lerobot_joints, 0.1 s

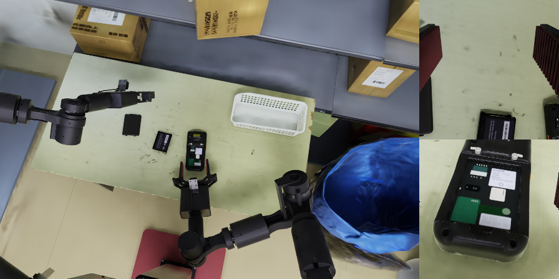R joints -35 89 5 -104 -12 102 96, 418 -27 50, 85 23 -47, 30 -95 8, 84. L joints -16 38 13 -112 -66 58 -107, 581 183 182, 51 -18 -84, 8 -96 26, 61. Camera 149 -137 1238, 29 6 -95, 21 -98 0
{"right_j1.pos": -34.5, "right_j2.pos": 88.6, "right_j3.pos": 4.6, "right_j4.pos": -103.7, "right_j5.pos": -12.1, "right_j6.pos": 102.0, "right_j7.pos": 95.7, "right_grip.pos": 98, "left_j1.pos": -15.8, "left_j2.pos": 38.4, "left_j3.pos": 13.0, "left_j4.pos": -112.1, "left_j5.pos": -66.3, "left_j6.pos": 57.9, "left_j7.pos": -107.2, "left_grip.pos": 71}

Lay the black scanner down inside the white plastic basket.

{"right_j1.pos": -30.5, "right_j2.pos": 81.2, "right_j3.pos": 6.4, "right_j4.pos": -109.0, "right_j5.pos": -3.5, "right_j6.pos": 95.2, "right_j7.pos": 89.5, "right_grip.pos": 100, "left_j1.pos": -15.8, "left_j2.pos": 38.4, "left_j3.pos": 13.0, "left_j4.pos": -112.1, "left_j5.pos": -66.3, "left_j6.pos": 57.9, "left_j7.pos": -107.2, "left_grip.pos": 73}
